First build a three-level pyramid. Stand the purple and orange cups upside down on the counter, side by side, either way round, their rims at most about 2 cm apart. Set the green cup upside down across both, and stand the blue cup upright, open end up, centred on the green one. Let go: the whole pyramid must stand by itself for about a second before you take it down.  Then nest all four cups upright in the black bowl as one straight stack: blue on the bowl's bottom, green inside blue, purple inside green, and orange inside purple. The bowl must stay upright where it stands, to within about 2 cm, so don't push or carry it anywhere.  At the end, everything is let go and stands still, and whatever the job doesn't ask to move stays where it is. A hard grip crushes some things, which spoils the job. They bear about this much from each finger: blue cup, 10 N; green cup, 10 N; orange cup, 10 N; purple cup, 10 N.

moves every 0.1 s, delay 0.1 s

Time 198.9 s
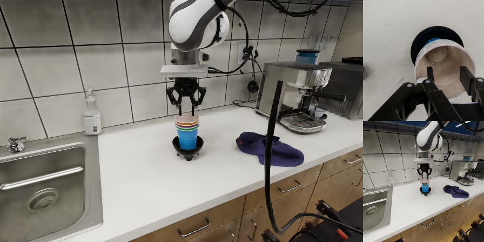C526 R500568404503600499401503512040e575455326

R522483468499498498500
R520486474
R518488479
R515489481
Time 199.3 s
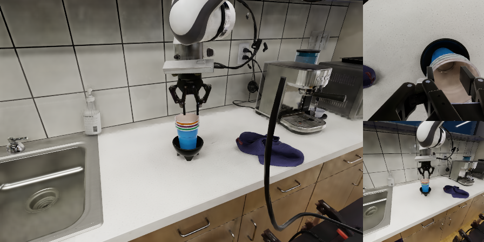C526 R504565398505600498401505512040e575450318

R513489482
R512489482
R510489483
R509490485
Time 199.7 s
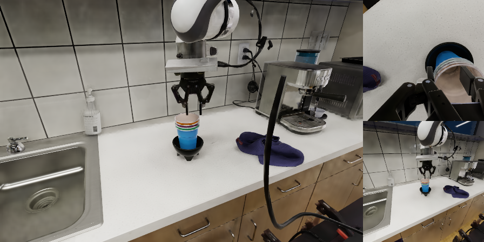C526 R506563395506600498401506512040e575448315

R507492487
R506493489
R506493490
R505493491500497501540
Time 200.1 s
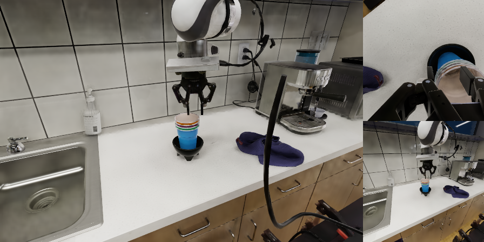C526 R506563394506600498401506512040e575447313

R505493491500497502540
R504494492500498501540
R503495495501499501535
R502498497501499500527
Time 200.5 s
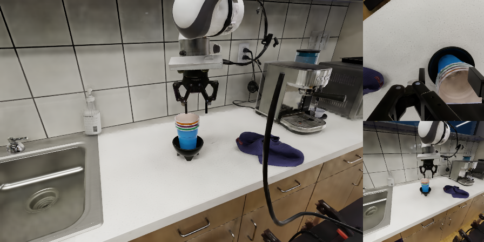C526 R507562392505600497401505511065e575446311

R500500499501500500518
R499501501500500500510
R498501502
R498501502
